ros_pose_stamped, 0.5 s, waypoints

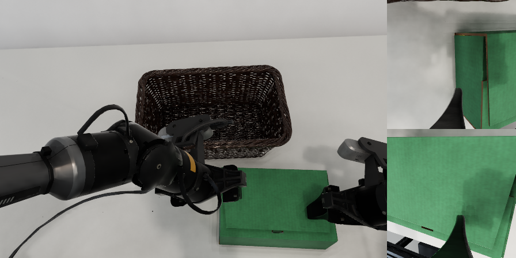R 155 -192 76, 10 42 -90, -3 -90 -43, 64. L 190 -6 95, 9 -42 -90, -8 -90 42, 63. Camera 6 11 625, 50 4 -86, -1 -100 -5
right_pose: {position: {x: 0.1546, y: -0.1916, z: 0.0761}, orientation: {x: -0.975, y: 0.028, z: -0.045, w: 0.218}}
right_gripper: {position: 0.0640}
left_pose: {position: {x: 0.1899, y: -0.0061, z: 0.0953}, orientation: {x: 0.975, y: -0.028, z: 0.052, w: 0.216}}
left_gripper: {position: 0.0628}

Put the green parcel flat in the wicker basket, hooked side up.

right_pose: {position: {x: 0.1545, y: -0.1916, z: 0.0761}, orientation: {x: -0.974, y: 0.027, z: -0.044, w: 0.219}}
right_gripper: {position: 0.0639}
left_pose: {position: {x: 0.1734, y: -0.0160, z: 0.0813}, orientation: {x: 0.975, y: -0.031, z: 0.035, w: 0.219}}
left_gripper: {position: 0.0629}
